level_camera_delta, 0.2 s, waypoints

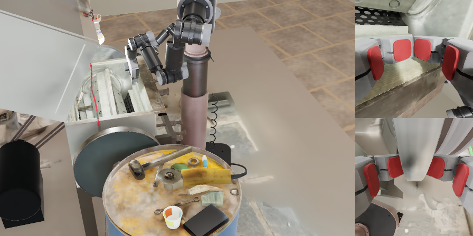R -317 1502 2384, -67 73 -17, -24 0 97, 14. L -257 1350 2146, -9 80 59, -24 -59 77, 0. Base. Head 24 60. Camera 1378, 0 61 79, 100 0 0

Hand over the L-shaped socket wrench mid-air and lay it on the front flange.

R504501501500500500510 L500500500500500500500 B500500500
